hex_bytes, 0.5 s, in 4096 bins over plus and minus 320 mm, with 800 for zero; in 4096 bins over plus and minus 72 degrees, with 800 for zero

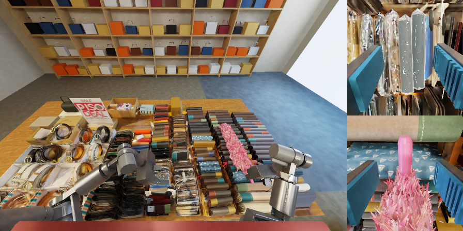R 434 680 221, -1 99 15, -100 0 -7, 52. L -85 695 235, 34 94 2, 7 -1 -100, 46. Base. Camera 841, 0 70 71, 100 -1 0

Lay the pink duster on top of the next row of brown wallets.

80D80D88C7FA8007FE5247CA7F888B8177FD7D0993800800800
